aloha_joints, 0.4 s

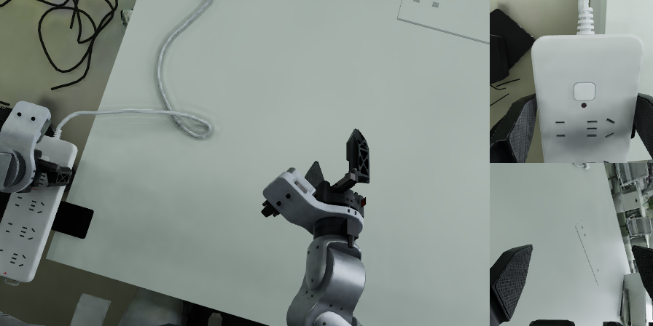R joints -23 -24 46 -39 -58 69 33, 316 -72 180, 90 16 -41, 44 -37 82, 81. L joints -14 73 -12 9 -68 68 -7, 206 323 51, 18 -5 -98, 0 -100 5, 69. Camera 140 -5 915, 18 5 -98, 29 -96 0
[-0.240, 1.272, -0.202, 0.165, -1.192, 1.190, -0.130, 0.84, -0.404, -0.425, 0.805, -0.672, -1.012, 1.213, 0.568, 0.99]

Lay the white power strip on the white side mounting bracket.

[-0.235, 1.288, -0.229, 0.209, -1.148, 1.166, -0.151, 0.34, -0.404, -0.425, 0.805, -0.672, -1.012, 1.213, 0.568, 1.00]
